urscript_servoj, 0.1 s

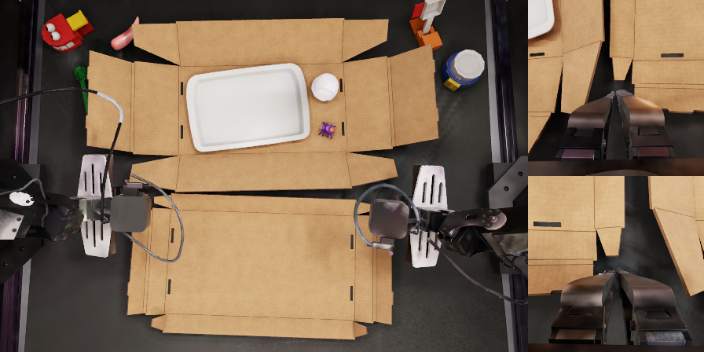R joints 8 -8 63 -45 20 49, 18 -200 23, 18 39 -90, 98 -5 18, 0. L joints -2 -12 67 37 14 -34, 35 212 23, 16 -39 -91, -98 2 -18, 0. Camera -10 5 717, 12 0 -99, 0 -100 0
servoj([0.1479, -0.1397, 1.0948, -0.7772, 0.3486, 0.8586]) # right
rq_move(255) # right
servoj([-0.0262, -0.2069, 1.1747, 0.6486, 0.2425, -0.5872]) # left
rq_move(255) # left

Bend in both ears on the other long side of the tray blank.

servoj([0.1572, -0.0801, 1.0593, -0.8230, 0.3349, 0.9029]) # right
servoj([-0.0401, -0.1355, 1.1381, 0.7241, 0.2174, -0.6613]) # left
